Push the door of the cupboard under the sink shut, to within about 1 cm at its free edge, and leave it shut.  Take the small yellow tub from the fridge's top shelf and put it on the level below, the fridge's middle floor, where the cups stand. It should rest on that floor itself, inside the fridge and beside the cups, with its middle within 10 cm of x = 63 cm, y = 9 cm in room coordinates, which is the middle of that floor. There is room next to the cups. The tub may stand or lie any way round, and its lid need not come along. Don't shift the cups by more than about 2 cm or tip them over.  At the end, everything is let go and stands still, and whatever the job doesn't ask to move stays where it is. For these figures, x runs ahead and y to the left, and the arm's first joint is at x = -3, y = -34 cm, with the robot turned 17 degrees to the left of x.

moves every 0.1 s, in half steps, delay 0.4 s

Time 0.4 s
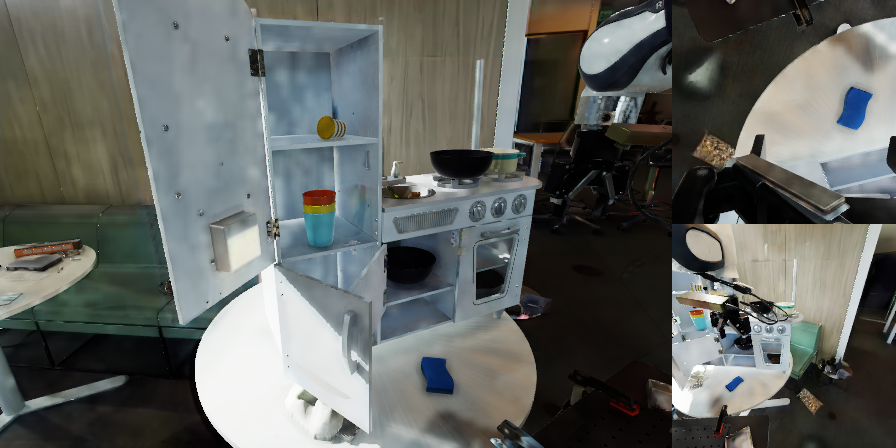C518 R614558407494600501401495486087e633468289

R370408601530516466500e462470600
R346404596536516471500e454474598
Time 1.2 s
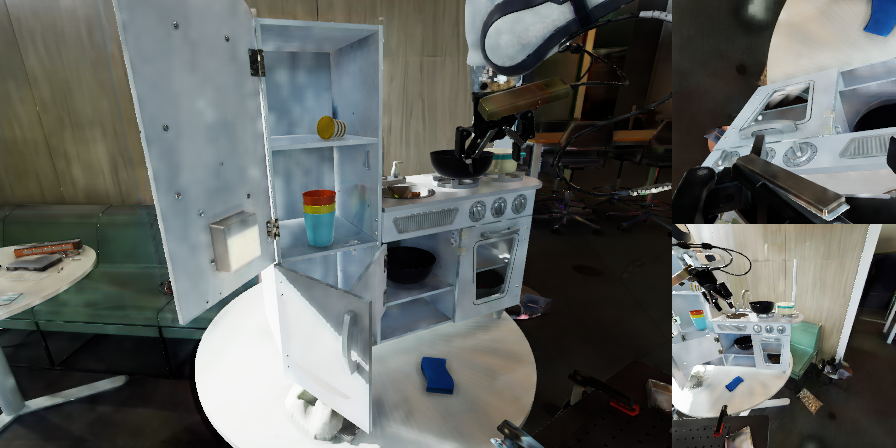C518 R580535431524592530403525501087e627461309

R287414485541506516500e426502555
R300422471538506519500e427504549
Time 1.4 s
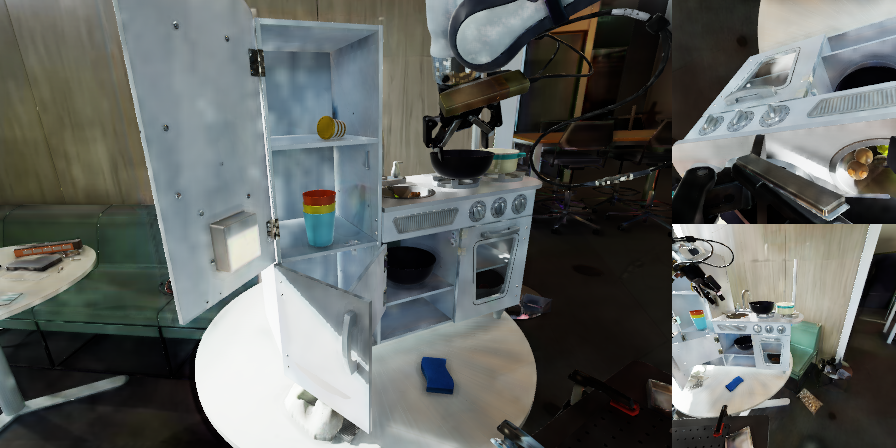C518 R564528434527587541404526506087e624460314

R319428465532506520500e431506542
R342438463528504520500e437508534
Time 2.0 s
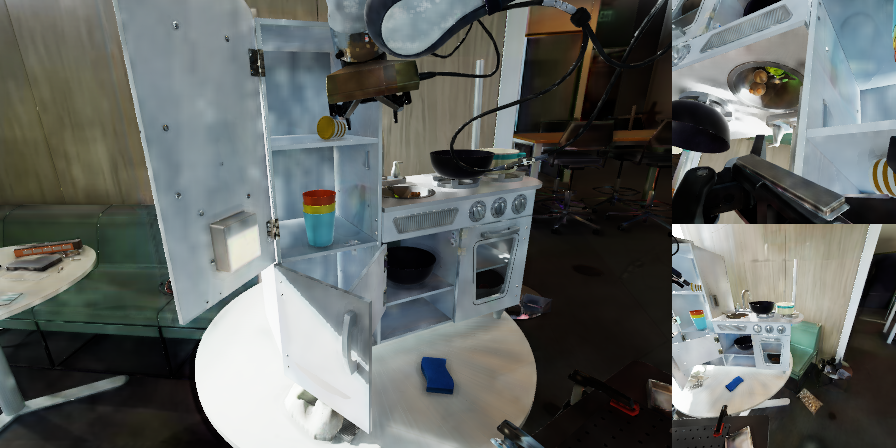C518 R517512428516572567401510513087e611460324

R485484504504506502500
R495486506
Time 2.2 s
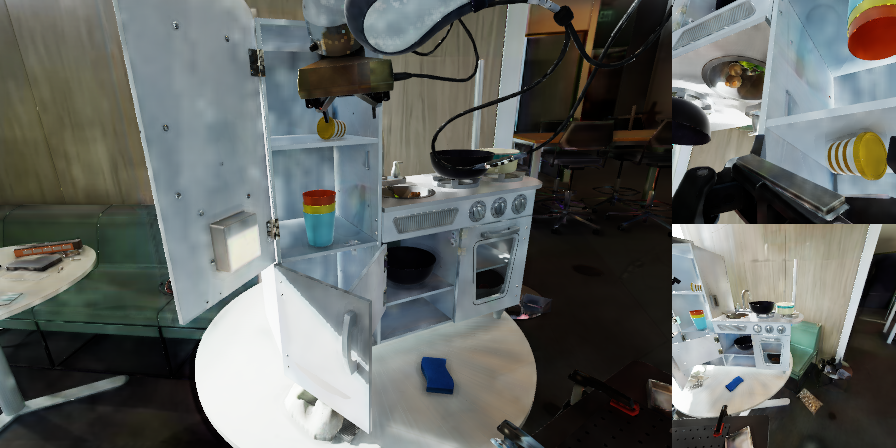C518 R507508424512569571401504513087e608460325

R497488505
R498488504
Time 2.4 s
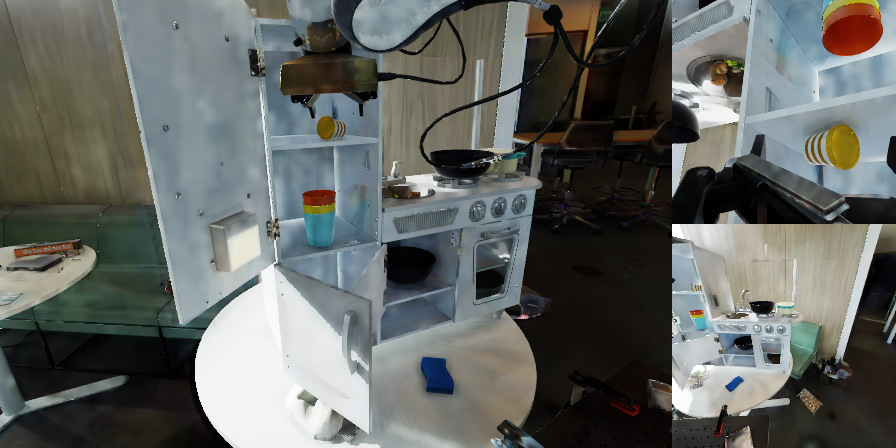C518 R502507422510568573401501513087e606461326

R498488504
R496490503
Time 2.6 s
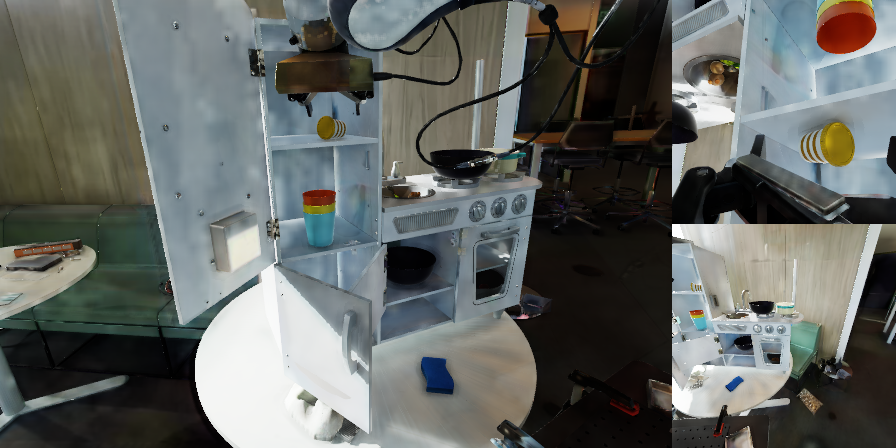C518 R501506422510568573401499513087e605461326

R496494500
hold
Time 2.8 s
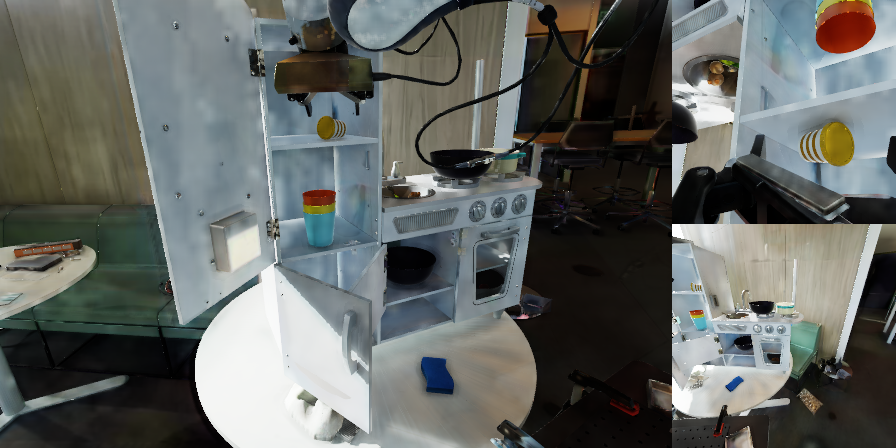C518 R501506423510568573401499514087e605461326

hold
hold
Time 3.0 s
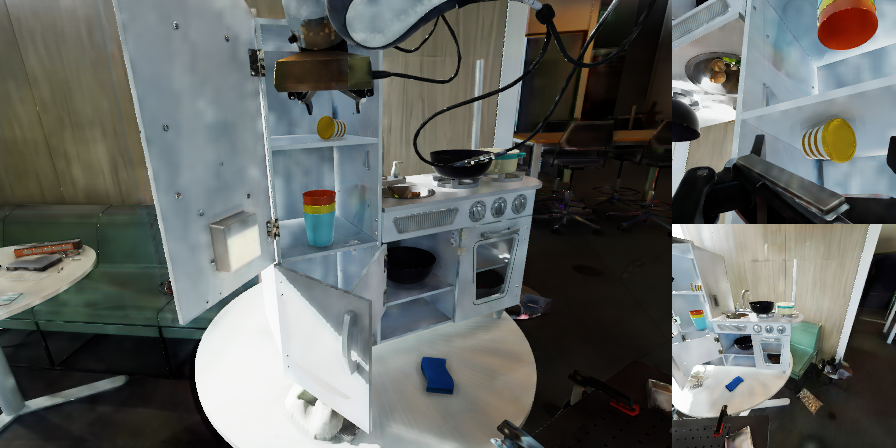C518 R501505423511567573401500515087e605461327

hold
hold
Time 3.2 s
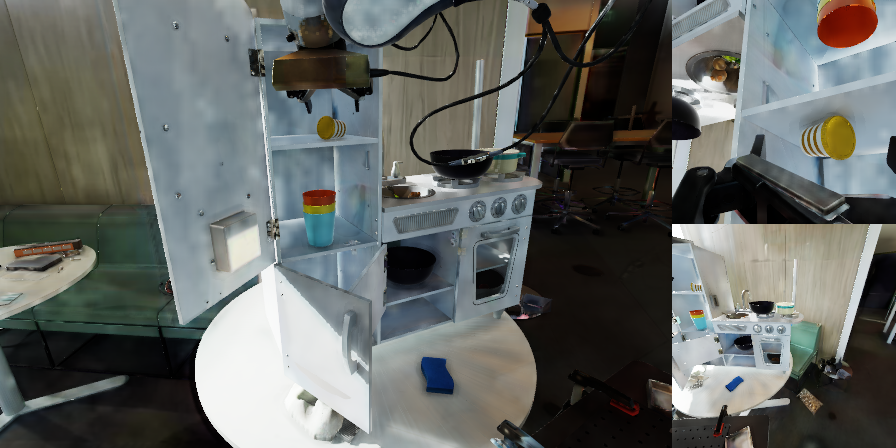C518 R500505423511567573401500515087e604461327

hold
R497504530498502499500
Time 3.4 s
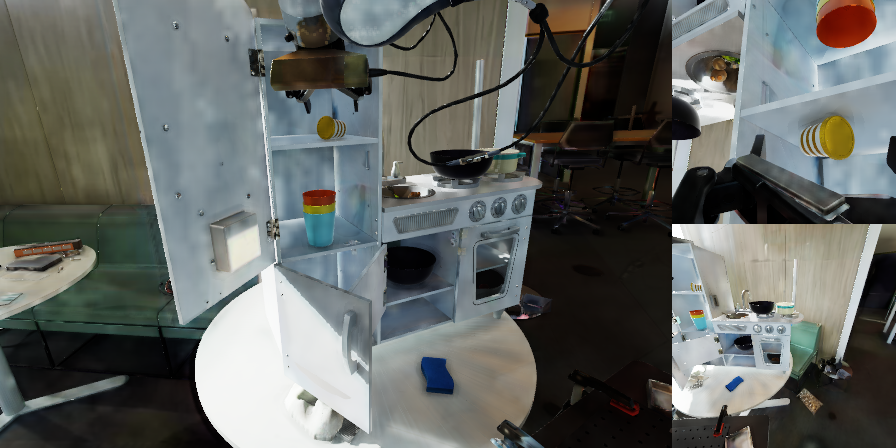C518 R500505423511567573401500515087e604461327

R491506558494504499500
R487508576491504500500
R485512595489504499495
R481516602487504498495
R477516591487502500500
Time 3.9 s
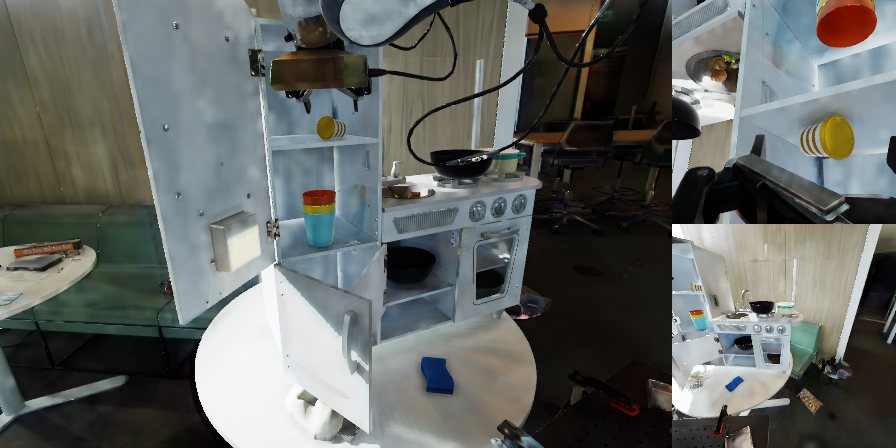C518 R500505424512567573401500516087e603461328

R480528582488500501500
R484538568490498502500
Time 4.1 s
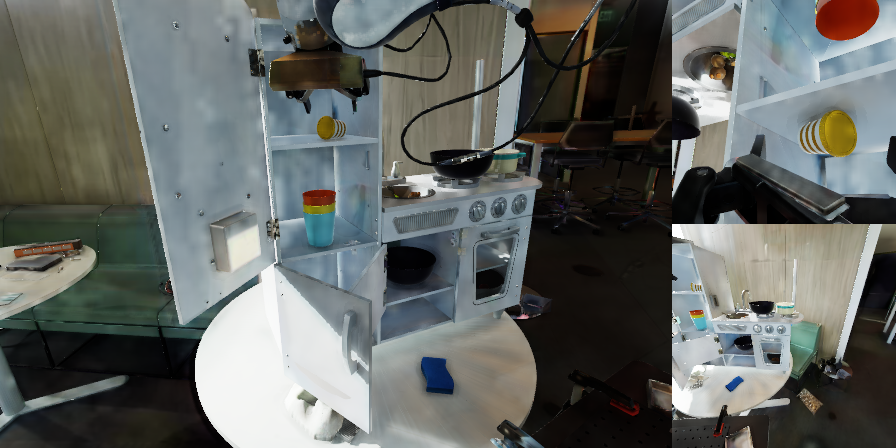C518 R500505429513567573402500518087e600462330

R489534550493498501500
R490532538494496504500
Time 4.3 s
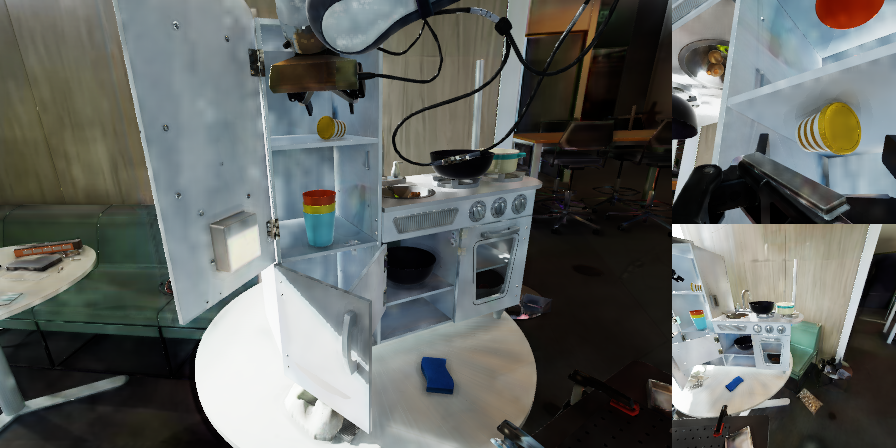C518 R499506436515569571402501520082e597463334

R493530532494494504500
R493520523496494505500
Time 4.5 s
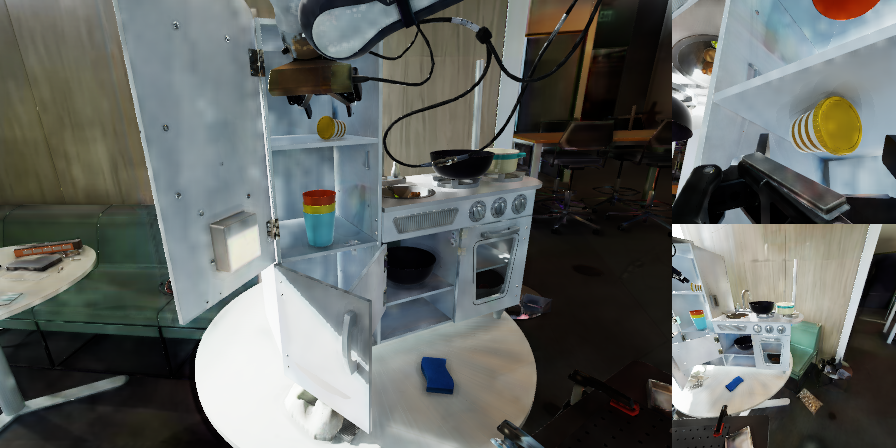C518 R498508442517570570402502522082e593465337

R497518521496494505500
R497516519496494505500
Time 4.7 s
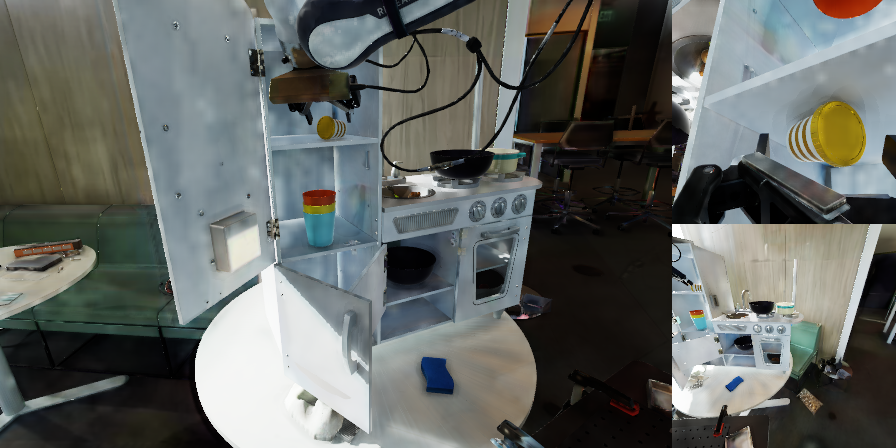C518 R498511445518570569403503523082e591466339

R497512516496494505500
R497510512496494505500
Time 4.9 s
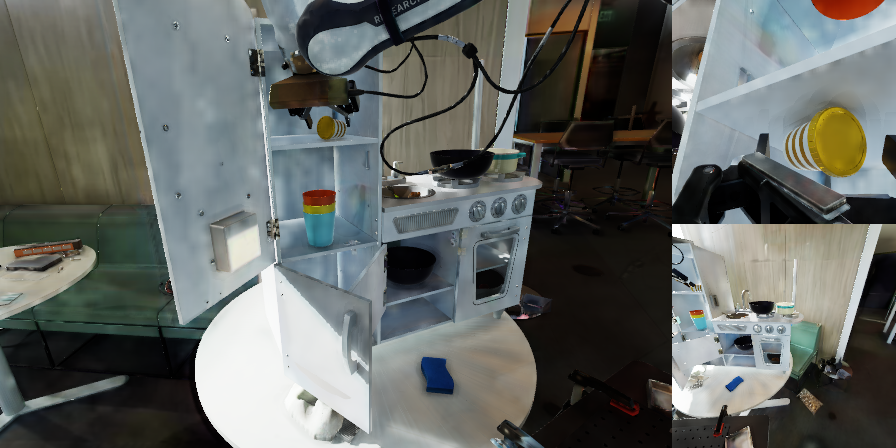C518 R498513447518570569403503523082e591467340

R497508510496494503460
R496506509496494503460
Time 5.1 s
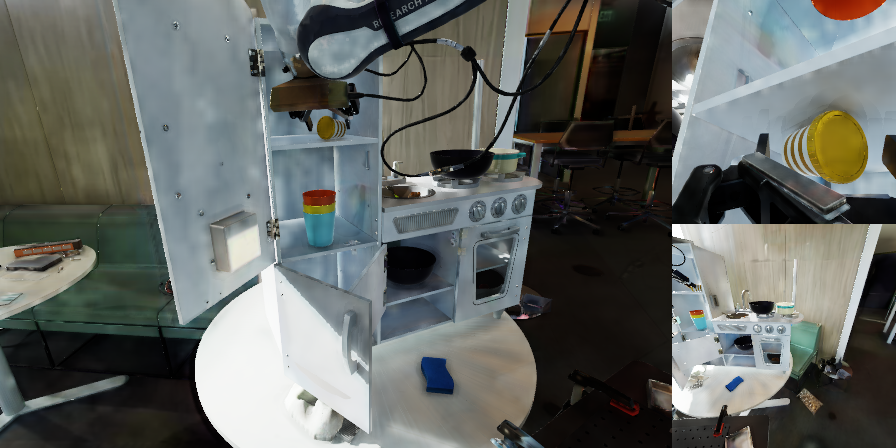C518 R498514447518571569403503523082e590467341

R496504509496494505460
R496504509496494505460
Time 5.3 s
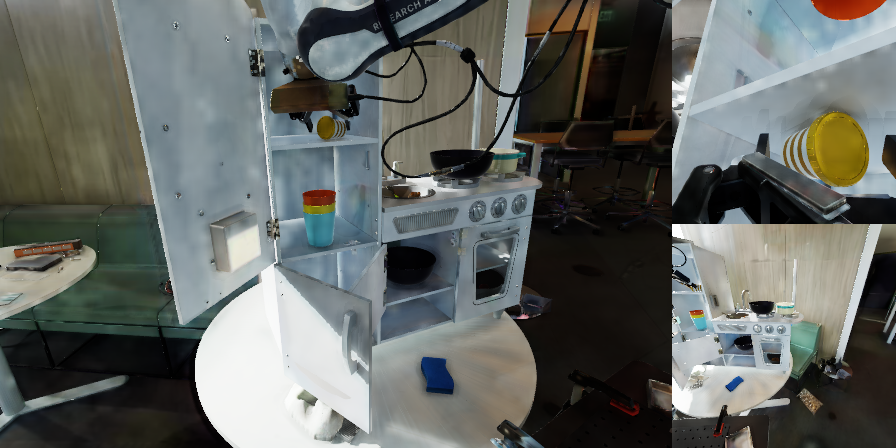C518 R498515448518571568403503523082e590467341

R498504508496494503460
R502504505497496501460
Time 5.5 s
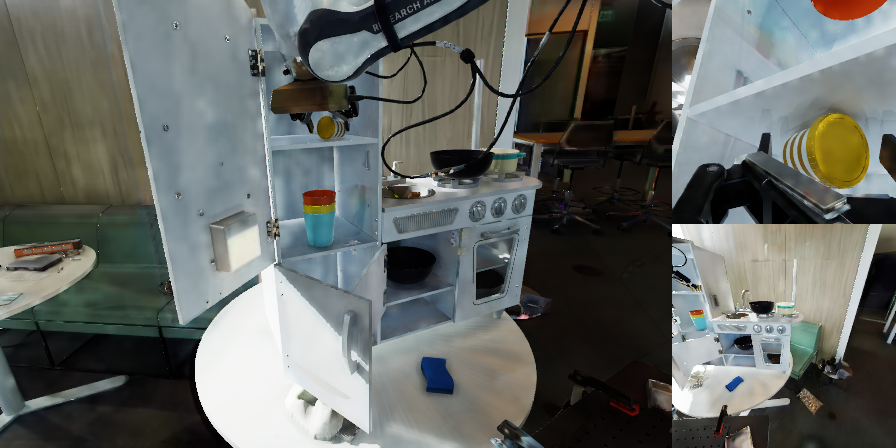C518 R498515448518571568403503523074e590467341

R502504501497498501460
R502504496500500500460
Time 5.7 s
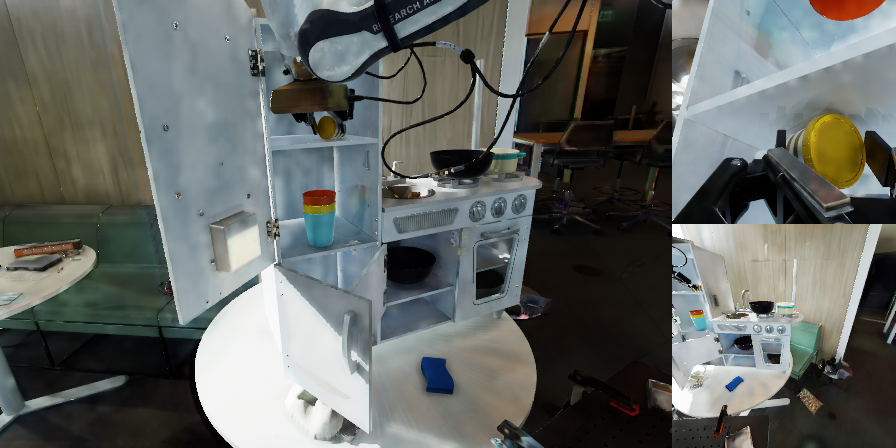C518 R498515448517571568402502522057e590467341

R503504495
R503504495
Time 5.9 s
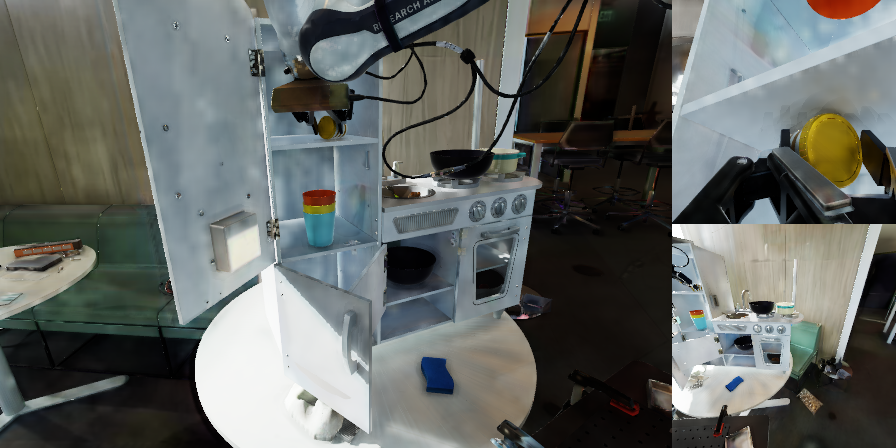C518 R497515449516572568402502521054e590467341

R503504495
R503504495
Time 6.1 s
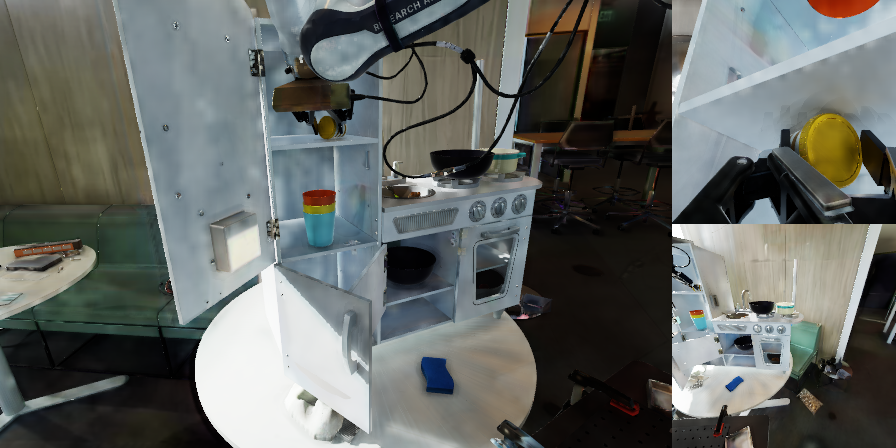C518 R497515450515572568402502520054e590467341

R506488487
R509472482
R509472482
R509474482
R508478484
R509482487
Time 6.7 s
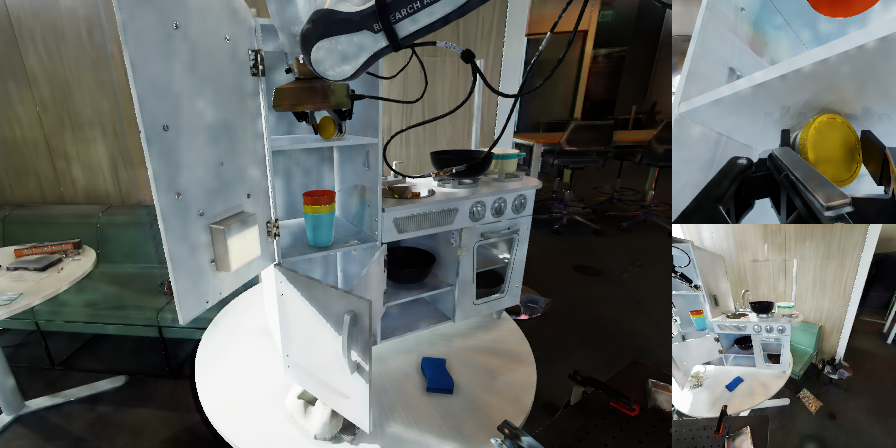C518 R497515450515572568402502520054e590467341

R509484487
R508482488
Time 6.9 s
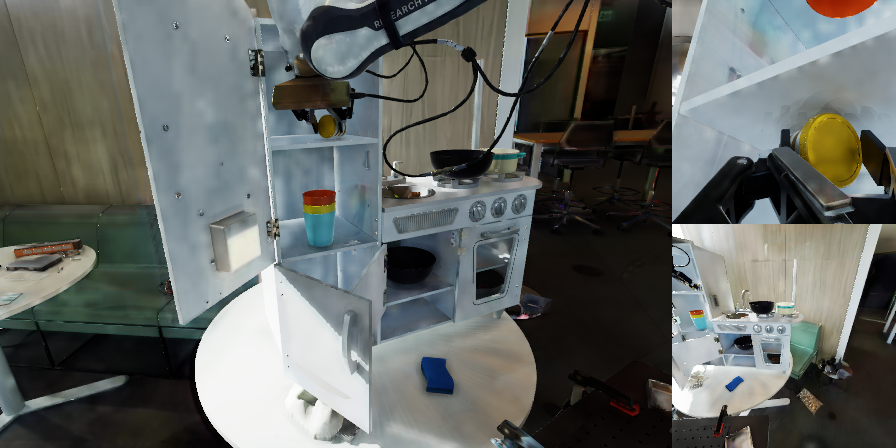C518 R497514449514572568402501520054e591467341

R508484488
R506488492
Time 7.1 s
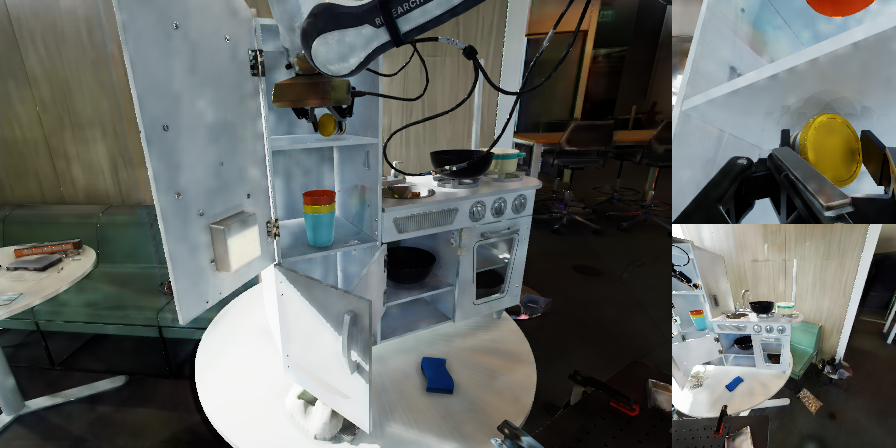C518 R497514449514572568402500520054e591467341

R504494495
hold
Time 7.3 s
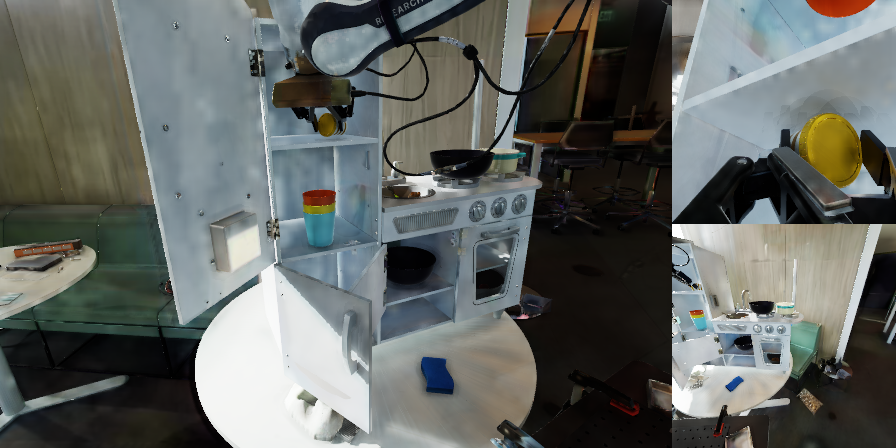C518 R497513449514572568402501520054e591467341

hold
hold
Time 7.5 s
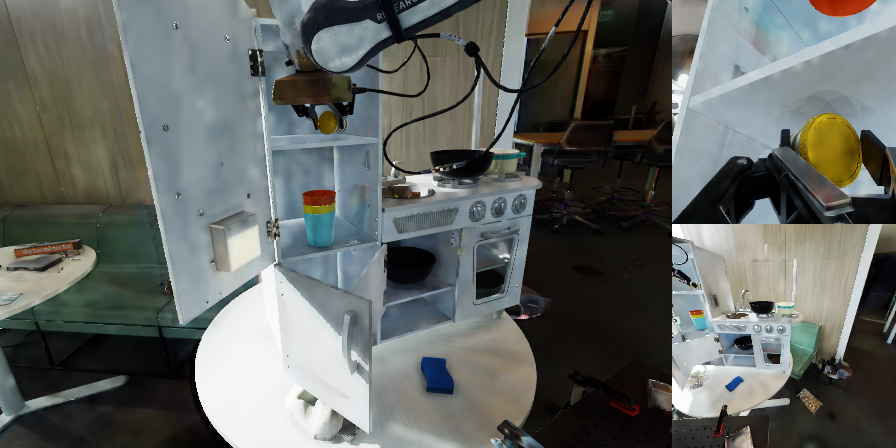C518 R498512448515572568402501520054e592466340

hold
R500498504
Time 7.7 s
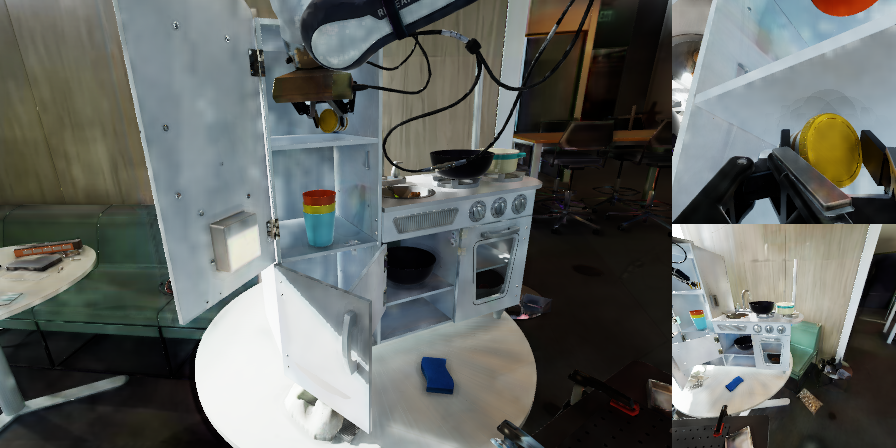C518 R498511447515572568402501520054e592466340

R500498504
R498498504
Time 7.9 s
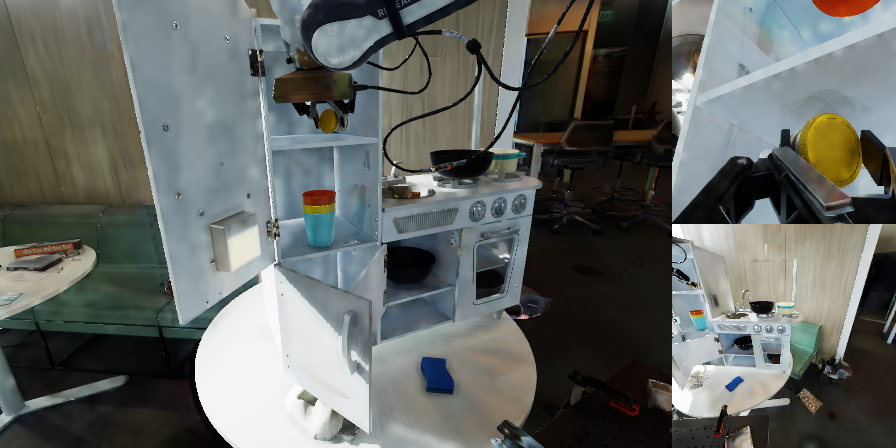C518 R498512447515572568402502520054e592466340

R498498504
R498498504
R498498504
R498498504
R498498504
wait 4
R510498476499496506490
R523498449499492511490
R534498421499488515490
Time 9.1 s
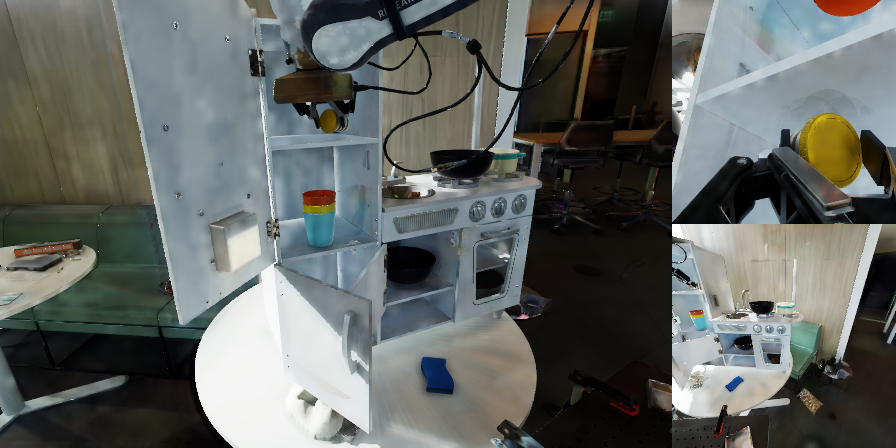C518 R499511447515572568402502520054e592466340

R536500422499488515490
R545502408498488517490
R548506401498488517490
R552510394497486519490
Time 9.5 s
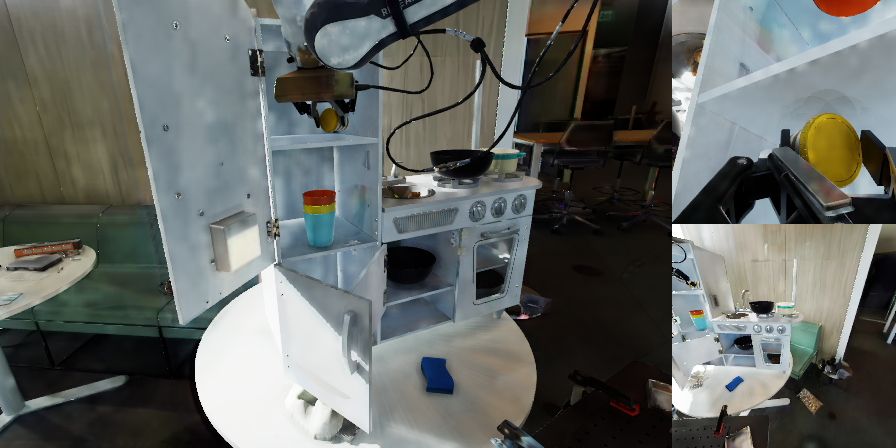C518 R499511445513572569402501518054e594465338

R544512410498488517490
R547526409495492524490
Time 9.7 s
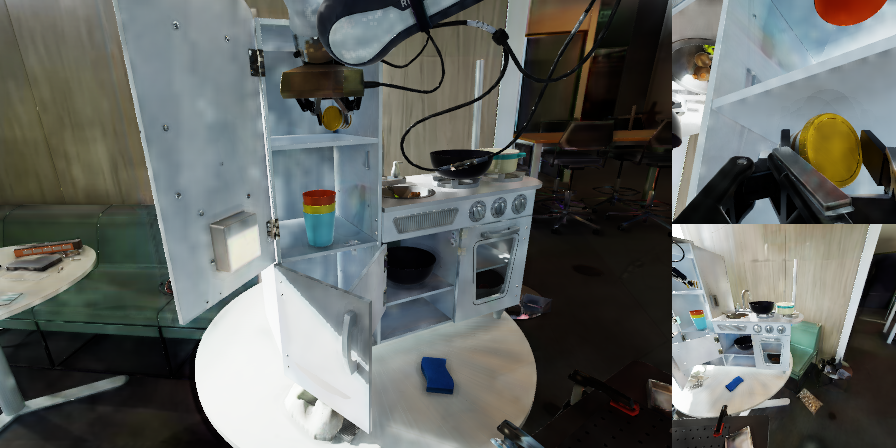C518 R501510441510571569401498515054e599463334

R547540409494494530490
R539542425493496528490
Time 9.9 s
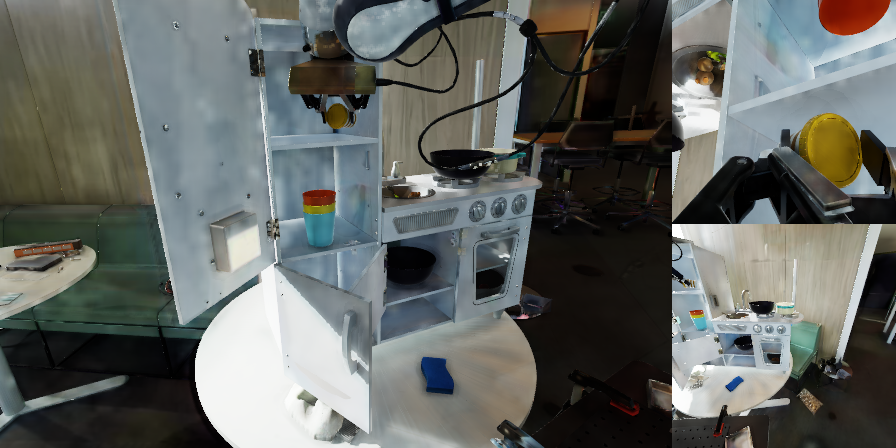C518 R503509435505571570401496512054e604461330

R538550441492506534490
R531554455488516543490
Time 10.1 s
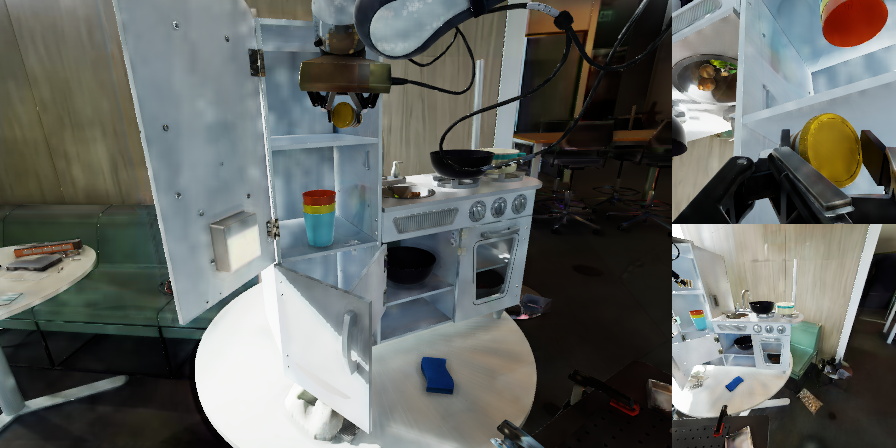C518 R506509430501571570401493509054e610460325

R525566468485522548490
R521574475483526552490
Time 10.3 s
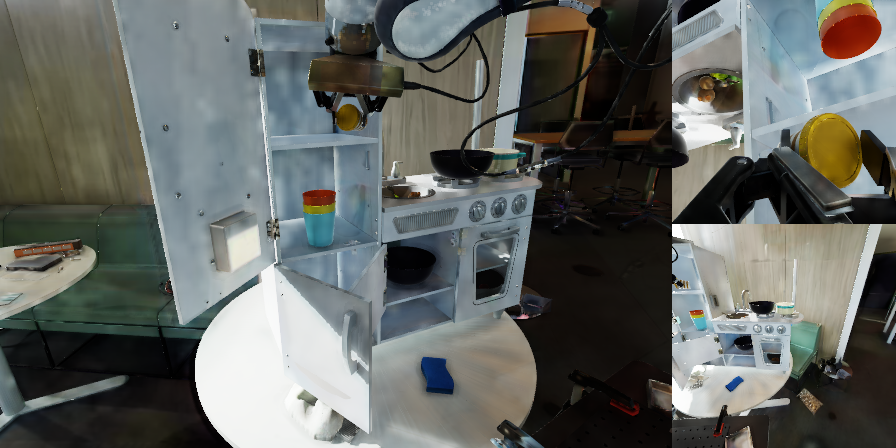C518 R508510425496572569401487508054e616460321

R520580481482528554490
R521580484482528554490
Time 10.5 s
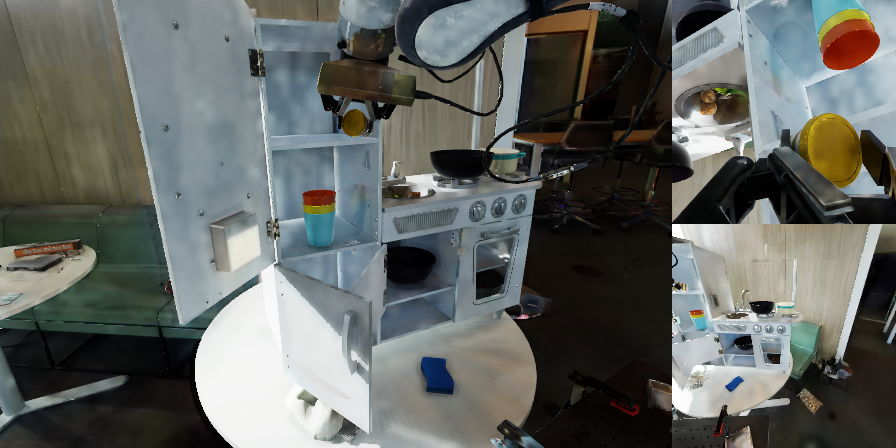C518 R510513421492572569402481509054e620460317

R521578488482528554490
R521574490482528554490
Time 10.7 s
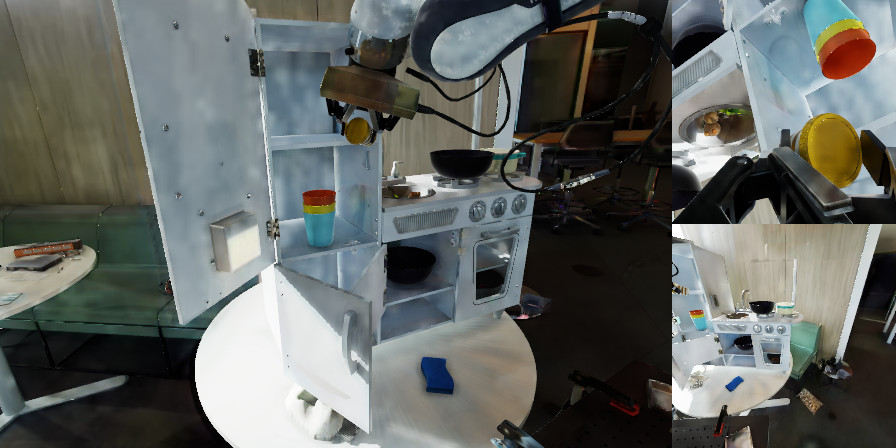C518 R511517420488573567406471515054e622460316

R518574495483528552490
R515574501484528550490
